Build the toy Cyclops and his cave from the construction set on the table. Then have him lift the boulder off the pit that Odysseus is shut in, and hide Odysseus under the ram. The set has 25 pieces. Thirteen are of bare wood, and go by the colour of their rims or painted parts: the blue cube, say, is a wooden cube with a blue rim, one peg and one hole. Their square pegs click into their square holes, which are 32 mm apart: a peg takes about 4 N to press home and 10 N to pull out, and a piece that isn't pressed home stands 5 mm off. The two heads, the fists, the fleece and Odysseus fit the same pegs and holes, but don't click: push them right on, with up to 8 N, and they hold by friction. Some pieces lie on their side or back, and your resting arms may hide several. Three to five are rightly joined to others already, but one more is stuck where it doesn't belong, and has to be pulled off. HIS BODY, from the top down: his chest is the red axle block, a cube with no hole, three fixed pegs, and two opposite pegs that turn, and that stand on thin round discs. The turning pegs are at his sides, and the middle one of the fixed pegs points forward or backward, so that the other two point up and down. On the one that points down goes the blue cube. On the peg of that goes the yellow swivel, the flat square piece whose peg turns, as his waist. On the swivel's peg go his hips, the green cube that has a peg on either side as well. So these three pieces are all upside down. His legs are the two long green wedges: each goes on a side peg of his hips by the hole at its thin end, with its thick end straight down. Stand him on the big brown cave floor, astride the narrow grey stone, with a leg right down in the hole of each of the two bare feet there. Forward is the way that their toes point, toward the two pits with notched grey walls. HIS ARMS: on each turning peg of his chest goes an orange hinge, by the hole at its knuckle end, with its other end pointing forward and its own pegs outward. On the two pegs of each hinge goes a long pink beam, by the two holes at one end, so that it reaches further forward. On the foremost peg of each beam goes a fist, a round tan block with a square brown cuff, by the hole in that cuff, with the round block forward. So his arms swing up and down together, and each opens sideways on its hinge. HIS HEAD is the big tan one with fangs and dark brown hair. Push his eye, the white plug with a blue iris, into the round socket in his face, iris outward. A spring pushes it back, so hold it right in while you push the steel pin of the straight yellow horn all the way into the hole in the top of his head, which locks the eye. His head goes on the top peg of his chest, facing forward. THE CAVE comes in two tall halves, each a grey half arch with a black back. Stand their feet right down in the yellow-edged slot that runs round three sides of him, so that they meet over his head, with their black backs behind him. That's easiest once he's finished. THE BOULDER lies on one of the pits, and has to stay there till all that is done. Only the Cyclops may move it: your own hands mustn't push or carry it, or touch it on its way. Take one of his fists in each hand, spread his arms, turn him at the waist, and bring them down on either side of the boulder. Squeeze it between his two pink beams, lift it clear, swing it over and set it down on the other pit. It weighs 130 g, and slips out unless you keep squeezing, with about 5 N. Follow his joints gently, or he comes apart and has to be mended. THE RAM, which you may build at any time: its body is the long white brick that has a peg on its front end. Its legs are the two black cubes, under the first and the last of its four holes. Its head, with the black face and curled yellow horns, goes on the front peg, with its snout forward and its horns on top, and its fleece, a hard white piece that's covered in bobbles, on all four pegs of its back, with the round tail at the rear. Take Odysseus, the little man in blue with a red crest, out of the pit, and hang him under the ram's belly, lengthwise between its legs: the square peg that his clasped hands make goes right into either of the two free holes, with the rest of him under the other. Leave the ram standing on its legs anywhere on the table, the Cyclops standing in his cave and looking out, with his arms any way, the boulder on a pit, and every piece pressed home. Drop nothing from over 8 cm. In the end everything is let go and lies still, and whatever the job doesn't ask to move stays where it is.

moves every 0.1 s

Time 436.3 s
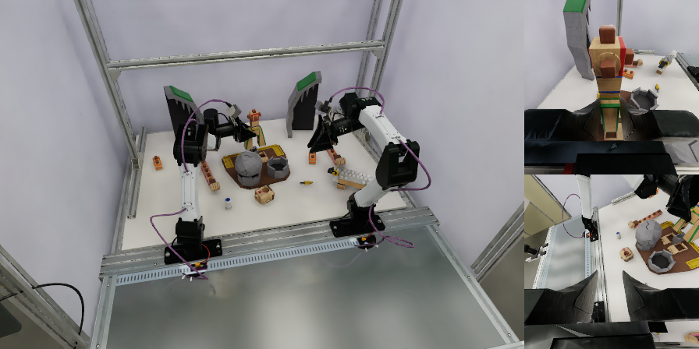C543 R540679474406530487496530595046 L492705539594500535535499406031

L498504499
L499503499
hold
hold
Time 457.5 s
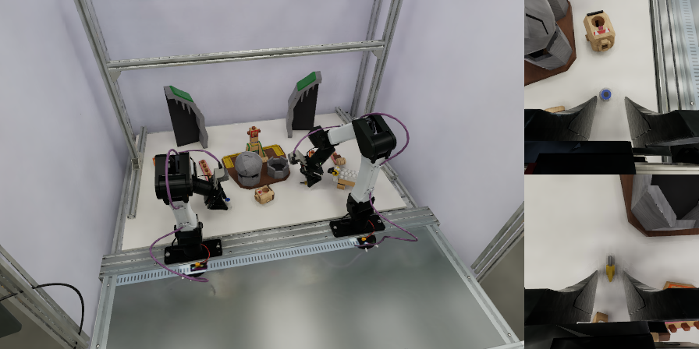C543 R547746498449586497492499600046 L467737465584553514520494402054

L502494508506500498500
L502493508506500498500
L502494508506500498500
L502494508506500498500
L502494508506500498500
L502494508506500498500
L502493507505500498500
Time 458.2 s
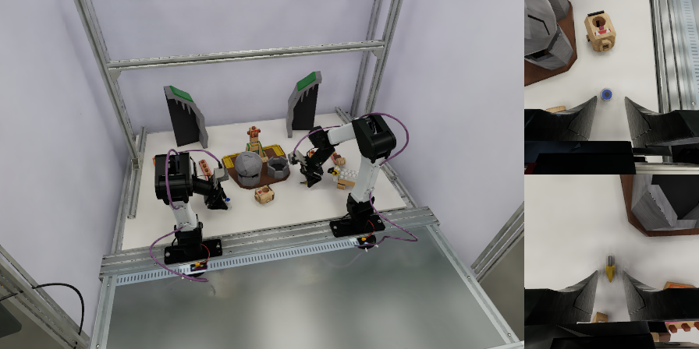C543 R547746498449586497492499600046 L467737465584553515520495402054

L502494506505500498500
L502494505504500498500
L502494505504500498500
L502495505504500498500
L502495505504500498500
L502495505504500498500
L502495505504500498500
L502495505504500497500
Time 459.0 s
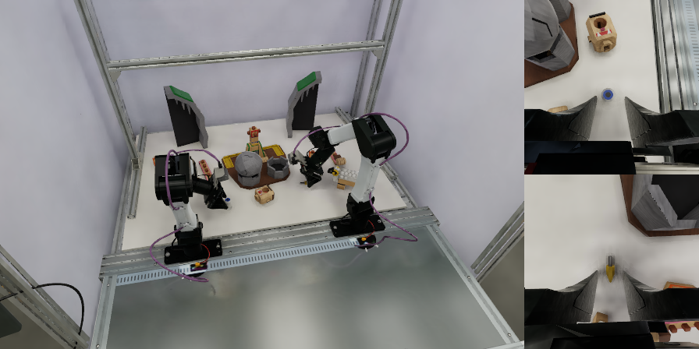C543 R547746498449586497492499600046 L467737466584552516521496402054

L502495504503501498500
L502496503502501498500
L501497503
L501497503
L501497503
L501497503
L501497503
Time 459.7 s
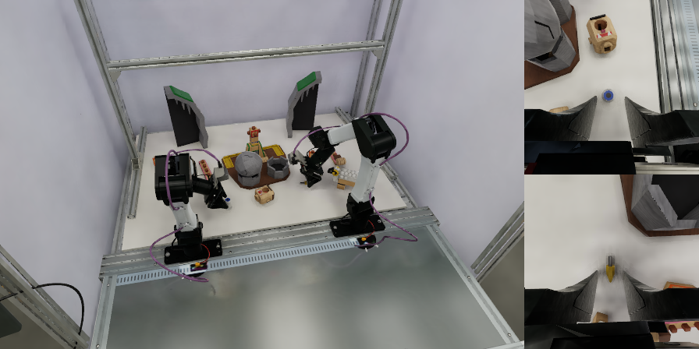C543 R547746498449586497492499600046 L467737466584551516521497402054

L501497503
L501497503
L500497503
L500498503
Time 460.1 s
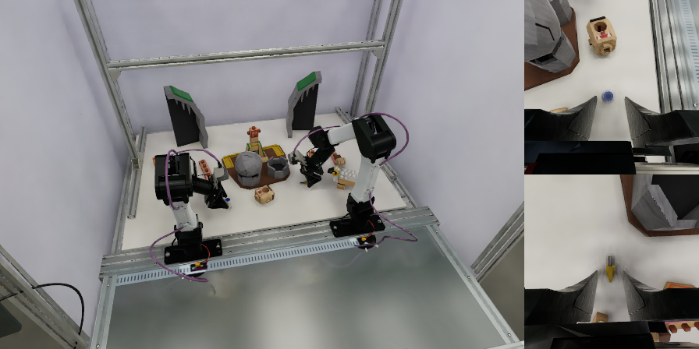C543 R547746498449586497492499600046 L468736466585550516520497402054

L499498503
L499498503
L499498503
L499498503
L499498503
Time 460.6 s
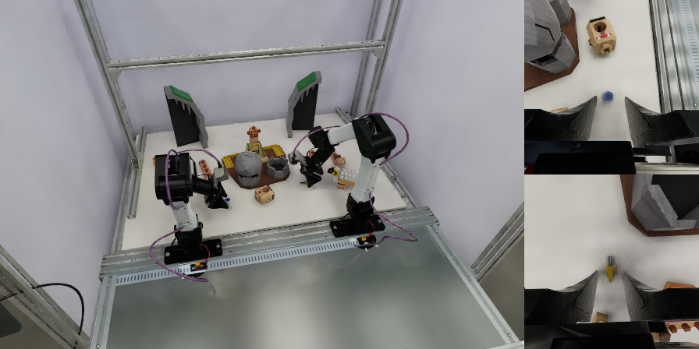C543 R547746498449586497492499600046 L468736466585550515520497402054

L500498503
L500498503
L499498503
L499498503
L499498504502498500500
L499497504
L499498504
L499498504
L499498503
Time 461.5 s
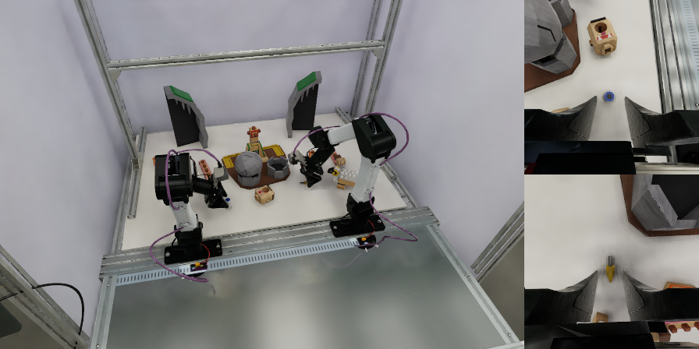C543 R547746498449586497492499600046 L468736466585550516520498402054

L499498503
L499498503
L499498502
L499498502
L499498502
L499498502
L499498502
L500498502
L500499502
